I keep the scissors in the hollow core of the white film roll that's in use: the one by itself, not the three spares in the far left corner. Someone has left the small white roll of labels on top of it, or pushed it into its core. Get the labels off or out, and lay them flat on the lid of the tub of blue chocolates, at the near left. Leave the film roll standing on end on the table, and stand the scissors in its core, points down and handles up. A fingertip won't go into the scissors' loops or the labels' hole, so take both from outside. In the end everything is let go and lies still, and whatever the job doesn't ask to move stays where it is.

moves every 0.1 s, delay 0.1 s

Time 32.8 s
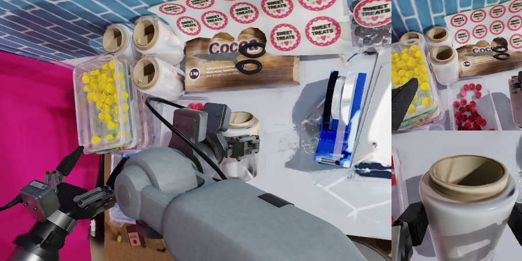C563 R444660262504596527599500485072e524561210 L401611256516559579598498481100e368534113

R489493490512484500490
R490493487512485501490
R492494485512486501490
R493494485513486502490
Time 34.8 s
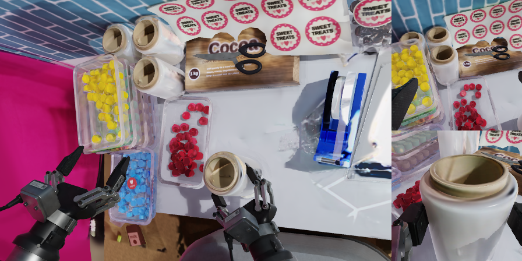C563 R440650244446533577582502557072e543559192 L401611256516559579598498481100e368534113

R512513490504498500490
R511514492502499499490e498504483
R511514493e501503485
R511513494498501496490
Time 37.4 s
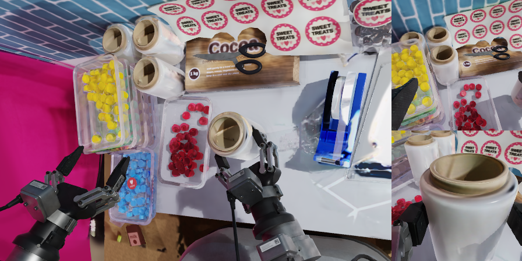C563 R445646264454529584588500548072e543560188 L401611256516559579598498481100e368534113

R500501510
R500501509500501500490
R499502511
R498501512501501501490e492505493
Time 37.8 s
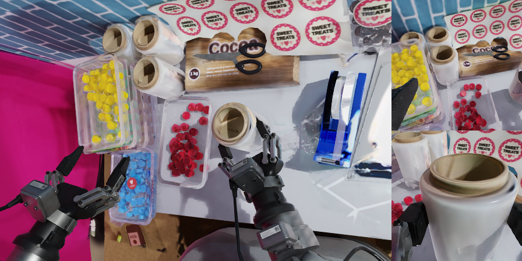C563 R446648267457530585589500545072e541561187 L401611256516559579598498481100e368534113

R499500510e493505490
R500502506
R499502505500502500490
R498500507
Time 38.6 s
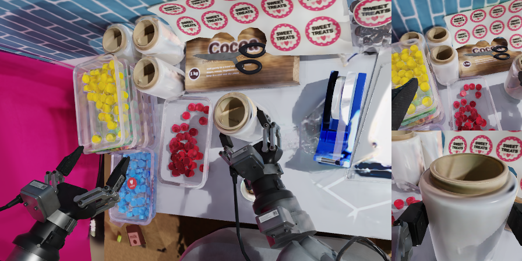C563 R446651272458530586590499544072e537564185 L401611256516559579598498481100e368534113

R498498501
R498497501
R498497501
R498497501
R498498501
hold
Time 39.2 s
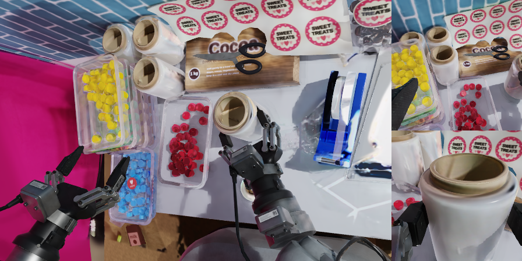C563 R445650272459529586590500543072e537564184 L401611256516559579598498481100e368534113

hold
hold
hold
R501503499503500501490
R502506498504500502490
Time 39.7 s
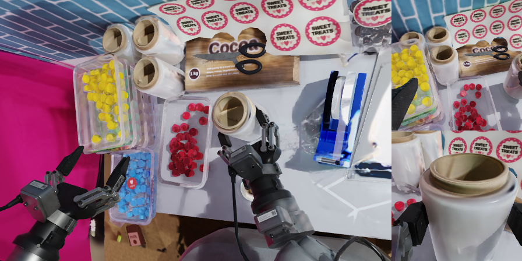C563 R445650273458528586590500543072e536564184 L401611256516559579598498481100e368534113

R503511497503500501490
R503510497503500501490
R501507497e490505489
R501507497e492504487
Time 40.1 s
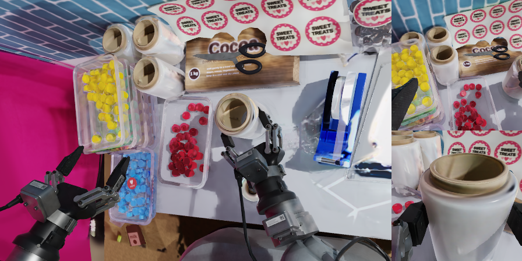C563 R445652272457522588590500544072e531566184 L401611256516559579598498481100e368534113

R503508499
R502507500501500500490
R500504499501500500529
R501503499500500499529
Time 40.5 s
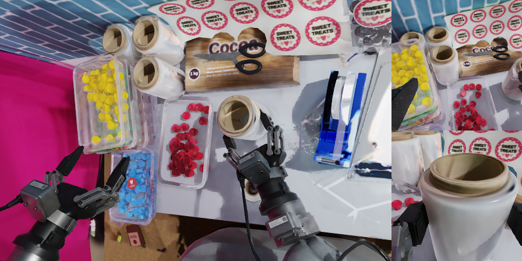C563 R446654272458521588590500543073e528567181 L401611256516559579598498481100e368534113

R501502500499500500526
R501503499499500500510
R502503499
R502503499
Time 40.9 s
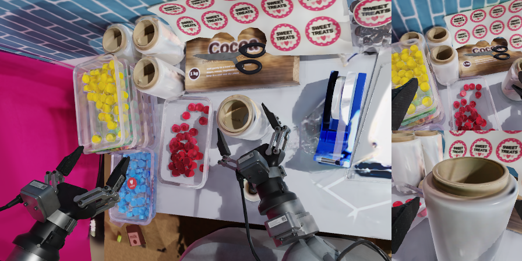C563 R445653272457521588590501543100e528567181 L401611256516559579598498481100e368534113

R502503499
R501502499
R501502499
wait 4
R505493490
R509485481
R511480473
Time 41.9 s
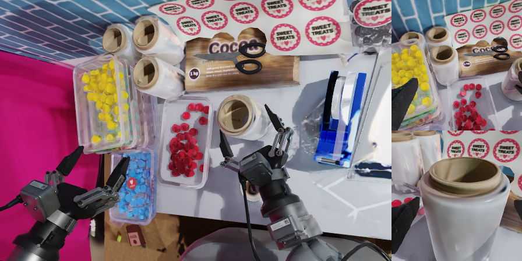C563 R448652270458521588590500543100e531566179 L401611256516559579598498481100e368534113

R509477472e526489473 Le489498503
R509478475e522489473 Le487498504
R518480483497502500500 L508505497496503502500
R524479488494504499500 L513510495492505504500
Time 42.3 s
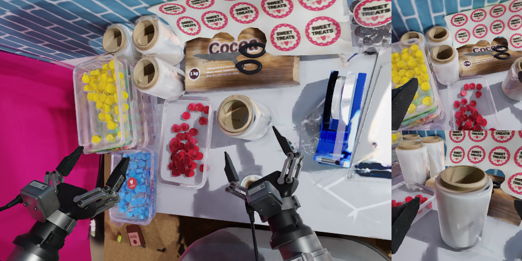C563 R453645259458523588590500543100e542561170 L401612255516560578598499481100e365534114

R524478491495504499500 L515507496493506504500
R521477491494503500500 L515507497493507505495
R526479493493503499500 L516509495491507505495
R526478495494503499500e526476486 L516507497493506505500
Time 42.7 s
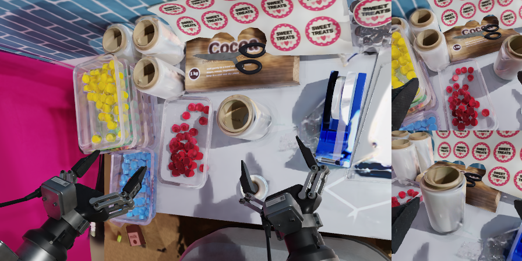C563 R464638255463533587592501539100e555552166 L407617252518571568596502472098e363537118

R525479494494503499500e523475485 L516507497493507505500
R527479492493504499500 L517510494491507505500e486514522
R526480494494504499500 L516508497492507505500
R524479494494504500500 L517509496493507504495
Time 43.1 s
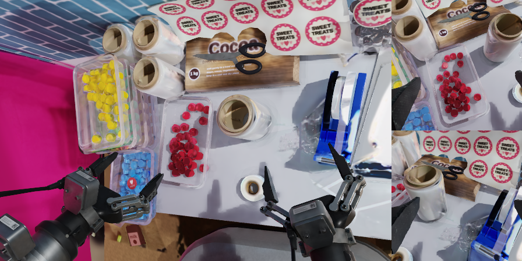C563 R477632252469542585594502534100e566541162 L413621249518581556593505463096e357542128

R526480493493503499500 L517511495492508505495e409494604
R526480494494503498500 L514513493492510507500e432493603
R526479495494503499500 L513514493492510508500
R526480493493503499500 L516517491491509507500
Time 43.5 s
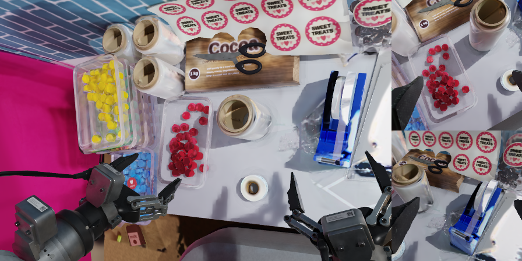C563 R489625249474552582596503529100e575529162 L420626247518588544589505454091e334542160

R524481495494503498500 L513516494492507507500e491499575
R519483495495503499500 L512520494491508508500e500498578
R518485495495503499500 L515524492490509509500
R513489497497501499500 L509518497493507507500
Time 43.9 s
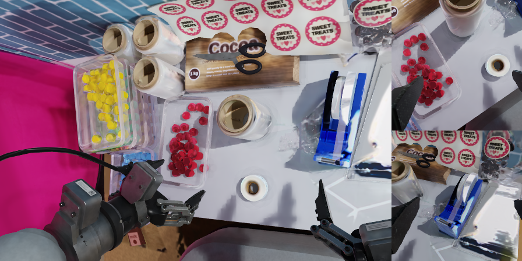C563 R499619246479560577597503524100e581516164 L429633243515595529583504444091e333543190

R503493500 L509520496494506506494e514498548
R499498500 L509527493492506507494
L511527493492507507500
L508527495493506507500e527498545
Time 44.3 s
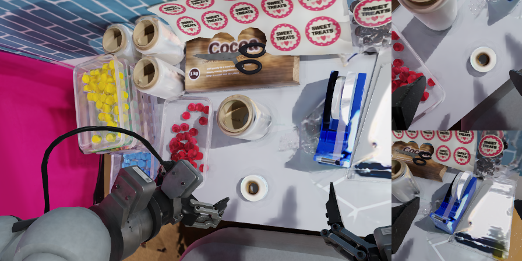C563 R501617245480561576597503524100e583512165 L439643239510598515576502435085e343545212

L506526495494505507500e527497541
L503523496495504507500
L501519497495503506500
L497514498497501504500e514494521
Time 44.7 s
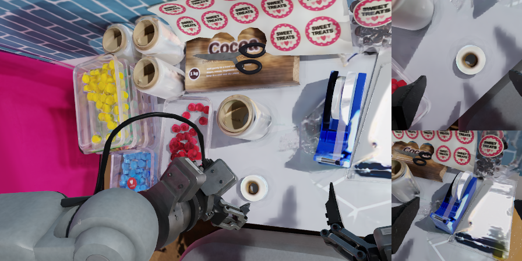C563 R501617245480561576597503524100e583512165 L444650236506600507571501430085e353545224

L495511500498501504500
L495511498498502504500
L497511498498501503500e512493517
L494510498498500503500e511488521
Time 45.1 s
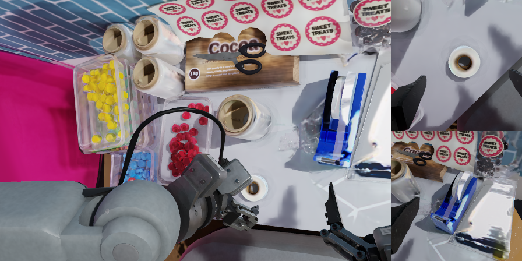C563 R501617245480561576597503523100e583512165 L447654235504600503569499428085e359545230

L492507502499501503500
L493507501499501503500
L493507499499500503500e510491516
L494507498499500503500e512487520
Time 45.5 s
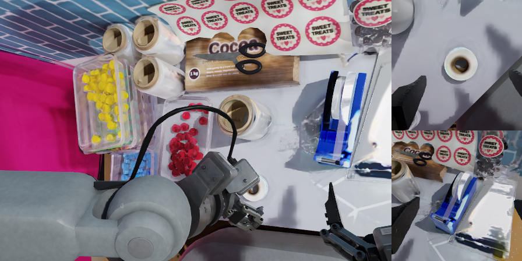C563 R501617245480561576597503523100e583512165 L449656235502600500568499427085e363542236

L491506502500501503500
L490505502
L490504501e501495505
L491502501e501496504
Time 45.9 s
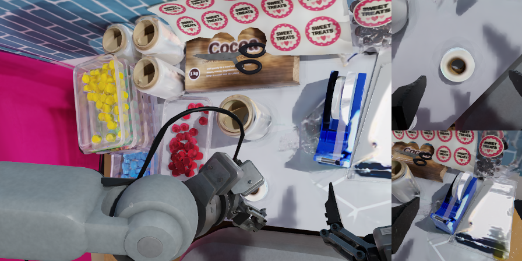C563 R501617245480561576597503524100e583512165 L449657234502600500567499426085e366540240

L490502502
L490502501
L490502500
L493502500
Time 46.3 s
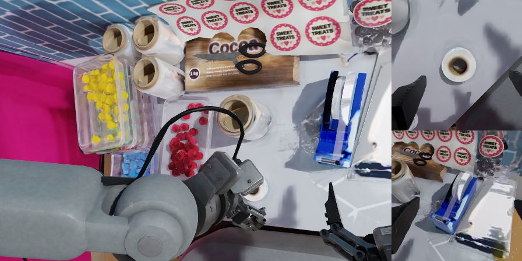C563 R501617245480561576597503524100e583512165 L449657235501600500567499426085e367539241

L496501500
L498501500
L498501501
hold
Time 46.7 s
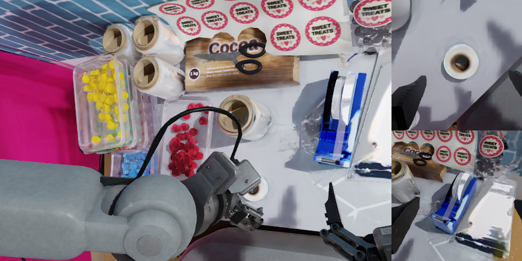C563 R501617245480561576597503524100e583512165 L447658234500600500568500426085e366539241

hold
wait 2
L500512500
L499524500
L498532499e518504505
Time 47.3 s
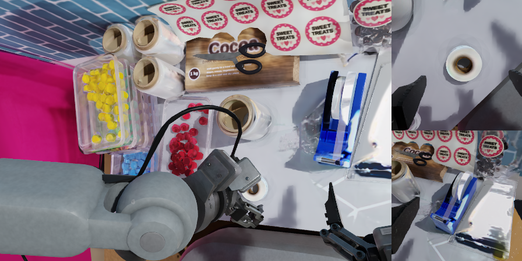C563 R501617245480561576597503524100e583512165 L447661235500600500568500426085e367539241

L499534498e522503506
L498526502
L498519502
L500510499500500501491
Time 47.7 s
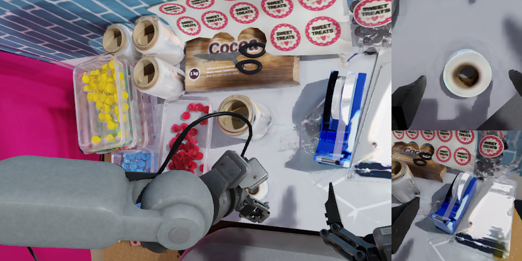C563 R501617245480561576597503524100e583512165 L447672235500600500568500427085e373541242

L501503498499500500491e505499503
L502500499499500500482e503497504
L501499501500500500482
L502499500500500500482
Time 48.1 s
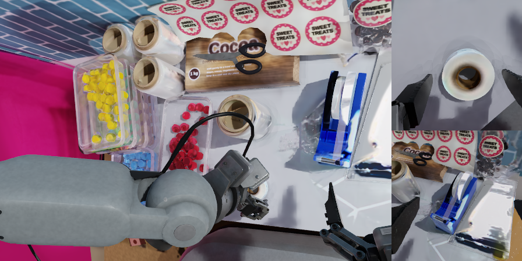C563 R501617245480561576597503524100e583512165 L446674235499600499568500427070e375541242

L502499499500501500482
L502500499500501500482
L501500499500500500482
L500500500500500500482
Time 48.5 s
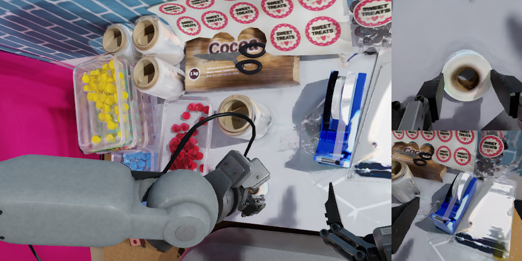C563 R501617245480561576597503524100e583512165 L447674235499600499568500427047e375541242

L500500500500500500482
L500500500500500500491
L500500500500500500491
L500491500500500500491
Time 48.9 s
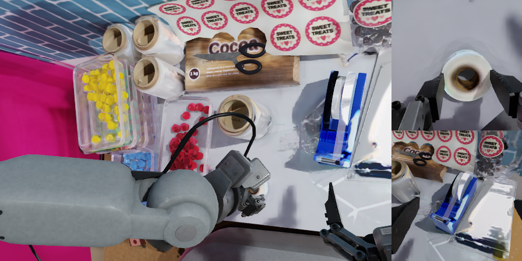C563 R501617245480561576597503524100e583512165 L447674235499600499568500427047e375541242

L500482500
L501472501
L501467501e492480514
L502471501e496479515
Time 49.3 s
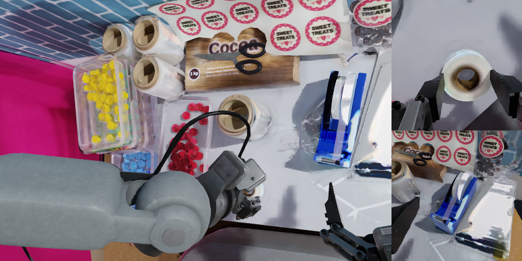C563 R501617245480561576597503524100e583512165 L446666234499600499568500427047e373538244

L501477502
L499488501
L500496500
hold
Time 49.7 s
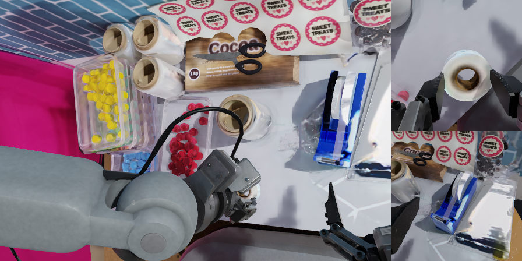C563 R501617245480561576597503524100e583512165 L447658235499600499568500426047e371532248

hold
L485495500500497500490
L471491499500494500490
L478494499500496500490
L480494497500496500490e485486502
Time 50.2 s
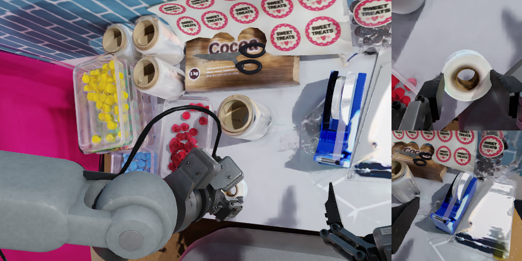C563 R501617245480561576597503524100e583512165 L440657235499600499571500430047e364530247

L473492498500494499490e478482500
L462491499500494500490
L476494498500496500490
L479495497500496500490
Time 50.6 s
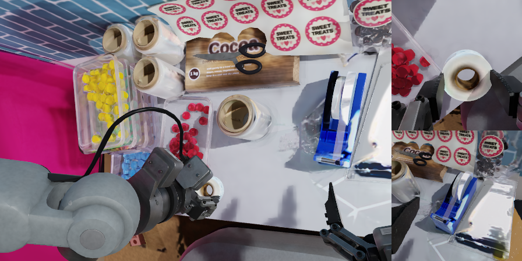C563 R501617245480561576597503524100e583512165 L428654235499600499577500436047e355524245

L472495498500494500490
L463496498500493500490
L477497498500496500490
L477498497500495500490
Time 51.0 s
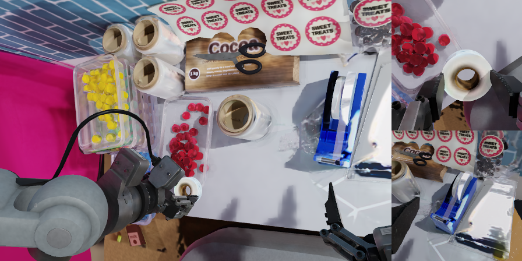C563 R501617245480561576597503524100e583512165 L417652234500600499582500442047e345520241

L471498498500493500490
L461499498500492501490
L477499499500495500490
L477500498500495500490
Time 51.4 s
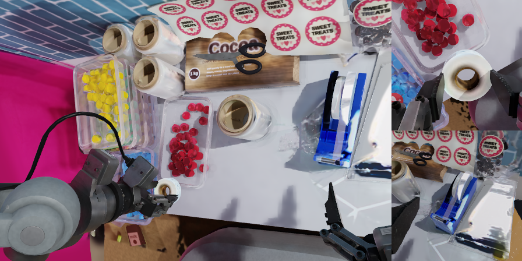C563 R501617245480561576597503524100e583512165 L404651233499600499587501451047e336515234

L471500498500494499490
L461501498500492500490e474490472
L476501499500495500490e483495479
L478502497500495500490
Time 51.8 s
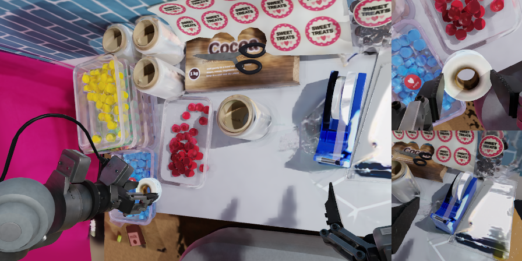C563 R501617245480561576597503524100e583512165 L393651233500600499591500458047e329511228

L471503498500493500490
L461504497500492501490
L476503499500496501490
L480509499500497500490
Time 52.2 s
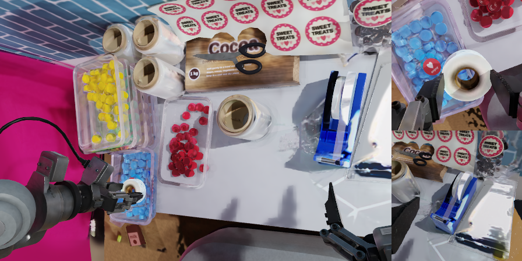C563 R501617245480561576597503524100e583512165 L382652232500600499594500466047e323508221

L481513499500497499490e495502489
L475514498500497501490
L482511498500497501490
L488511500
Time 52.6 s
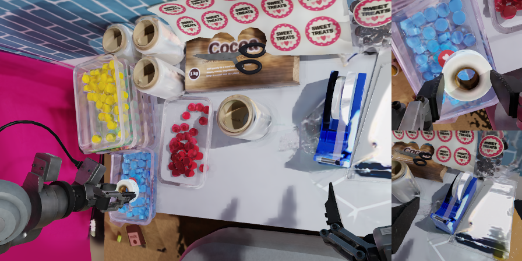C563 R501617245480561576597503524100e583512165 L375656232500600499595500469047e321508218

L492511500
L494510499
L496508499
L496508499
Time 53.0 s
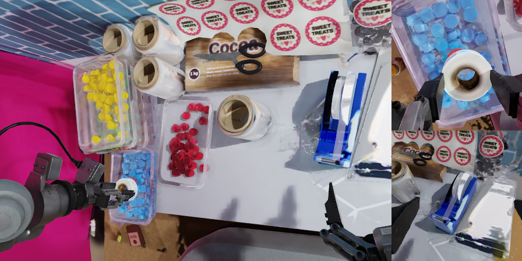C563 R501617245480561576597503524100e583512165 L372660232500600500596500471047e322509218

L497508499
L496508499
L497507499
L498504499500501500533
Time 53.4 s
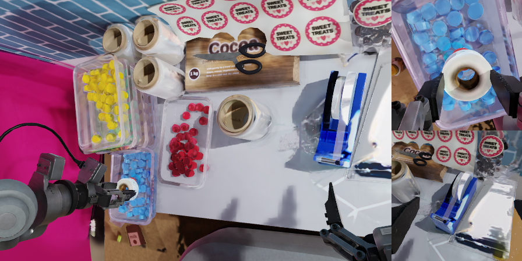C563 R501617245480561576597503524100e583512165 L370662232500600500596500471047e322510218

L500502499500501500533
L500501499500500500525
L500501499500500500508
hold
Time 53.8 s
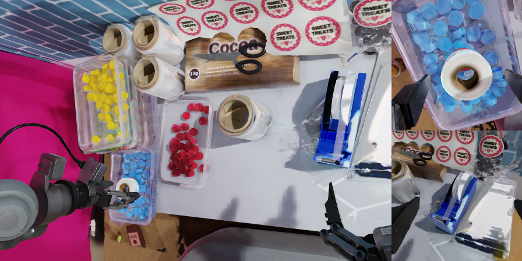C563 R501617245480561576597503524100e583512165 L370663232500600500596500470078e322510218

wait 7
L500485500
L500471500
L515463510500506499500
L530463517500512499500
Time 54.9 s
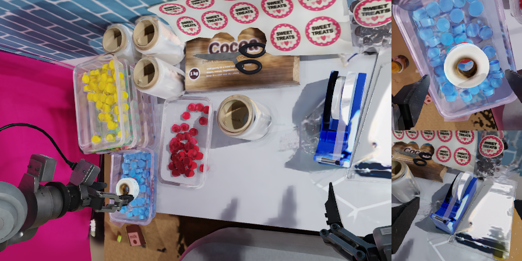C563 R501617245480561576597503524100e583512165 L370656232499600499595500469079e320507217

L537472522501513499500
L536482521501512499500
L534486519501512499500
L532487520501512499500
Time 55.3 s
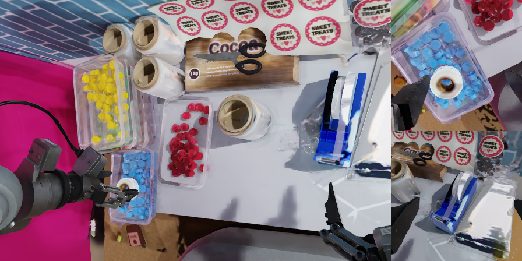C563 R501617245480561576597503524100e583512165 L383647238499600498588500452079e323505222

L532487520501513499500
L532487521501513500500
L532488521501513500505e523493533
L531488522501513499505e526489536
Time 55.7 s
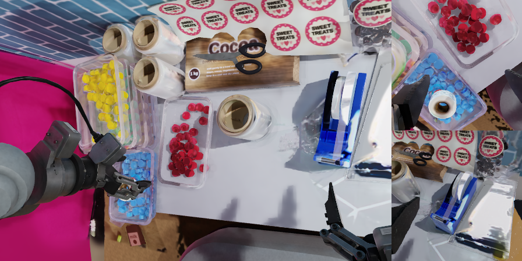C563 R501617245480561576597503524100e583512165 L398642246500600499576500435080e330505233

L526489522500512500500
L524491523500512501500
L526492525501513500500
L525493526501512500500e532483531
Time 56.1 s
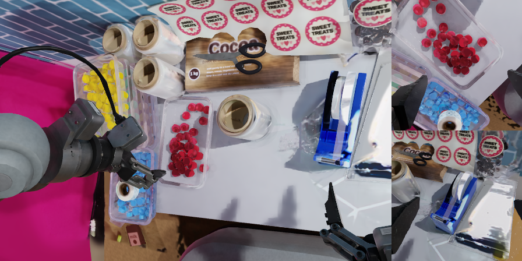C563 R501617245480561576597503524100e583512165 L408639253499600499564499423083e340502244

L524494527501511500500e537479532
L522494530501513501500
L519495528501512501500
L520496529501512500500
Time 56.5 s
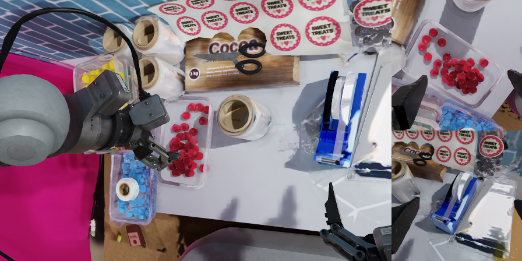C563 R501617245480561576597503524100e583512165 L420636264499600499547499412083e355495255

L520496530501512500500e540479522
L519497531501511500500e544476522
L516496533501512501500
L516498533501512501500
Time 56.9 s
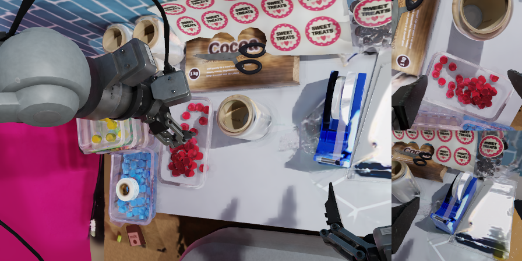C563 R501617245480561576597503524100e583512165 L429635274500600498530498405083e370490262

L518497531502511501500
L519498531501512501500e541487510
L520498531501513500500e542488508
L516497534502512501500
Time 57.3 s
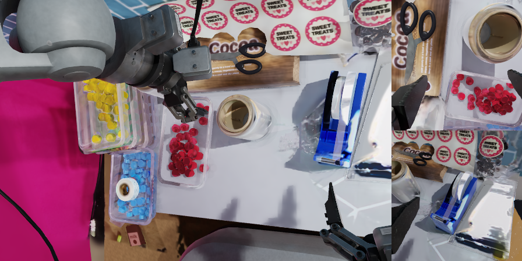C563 R501617245480561576597503524100e583512165 L437635283500600498515498401083e383487265

L515503531501511501500
L519508531501512500500
L518510528501511500500
L512519522501508501500e513529498
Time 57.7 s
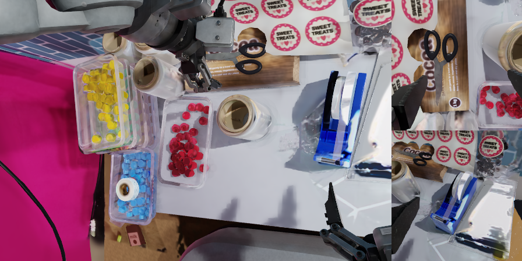C563 R501617245480561576597503524100e583512165 L445636294500600499496499400083e396489266

L508525516501506501500e506536496
L508526507499503499500
L507520507500503499500
L503512507
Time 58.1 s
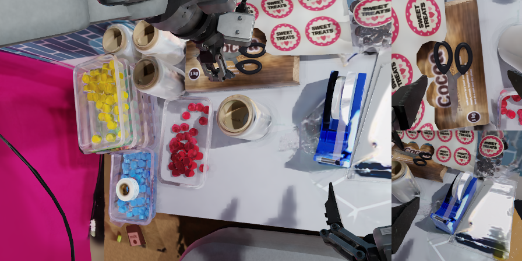C563 R501617245480561576597503524100e583512165 L449646300499600500487500401083e400500265

L502510504500501500500
L504510503500502500500
L504510501
L504508500
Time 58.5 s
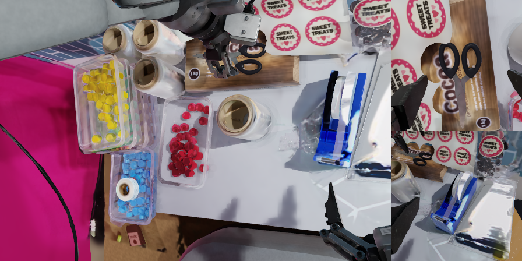C563 R501617245480561576597503524100e583512165 L449650302499600501484500401083e401506264

L503506502500501499500
L503506502
L502507501500501500500
L502506500
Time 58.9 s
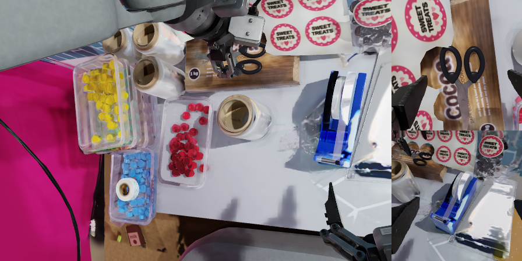C563 R501617245480561576597503524100e583512165 L450653302499600501482501402083e401511263

L502503500
hold
hold
hold
